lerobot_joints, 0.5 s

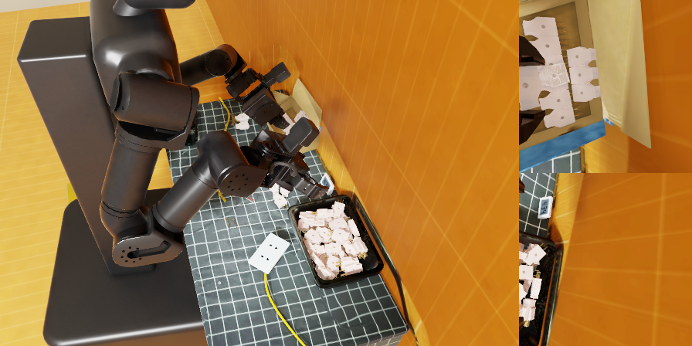R joints 27 -9 -9 -160 -20 81 0, 355 -218 261, 78 15 -60, 17 -99 -3, 105. L joints 13 12 -6 -127 37 71 32, 402 179 106, 63 -1 -77, -4 -100 -1, 47. Camera 1 -921 1094, 19 66 -73, 96 -28 0
{"right_j1.pos": 27.1, "right_j2.pos": -8.8, "right_j3.pos": -9.3, "right_j4.pos": -160.1, "right_j5.pos": -19.9, "right_j6.pos": 80.8, "right_j7.pos": 0.4, "right_grip.pos": 100, "left_j1.pos": 13.4, "left_j2.pos": 12.1, "left_j3.pos": -6.5, "left_j4.pos": -126.9, "left_j5.pos": 36.9, "left_j6.pos": 71.4, "left_j7.pos": 32.5, "left_grip.pos": 44}

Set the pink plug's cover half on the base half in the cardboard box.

{"right_j1.pos": 27.1, "right_j2.pos": -8.8, "right_j3.pos": -9.3, "right_j4.pos": -160.1, "right_j5.pos": -19.9, "right_j6.pos": 80.8, "right_j7.pos": 0.4, "right_grip.pos": 100, "left_j1.pos": 8.9, "left_j2.pos": 13.1, "left_j3.pos": -7.3, "left_j4.pos": -118.3, "left_j5.pos": 38.4, "left_j6.pos": 66.7, "left_j7.pos": 33.1, "left_grip.pos": 33}
